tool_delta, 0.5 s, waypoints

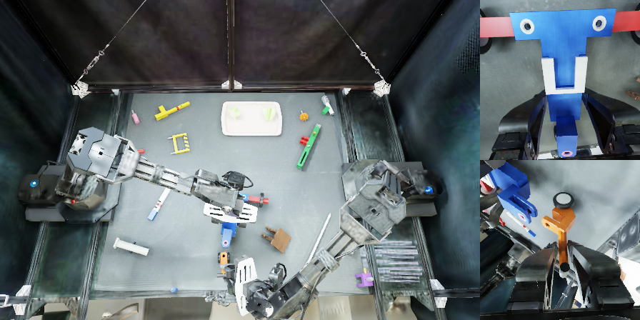R -31 897 70, -52 71 48, 4 58 -81, 11. L -16 943 214, 0 100 1, 99 0 -15, 44. Camera 974, 1 91 42, 100 -2 0

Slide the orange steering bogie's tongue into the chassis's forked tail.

R501495496499500500489 L500500500500500500456
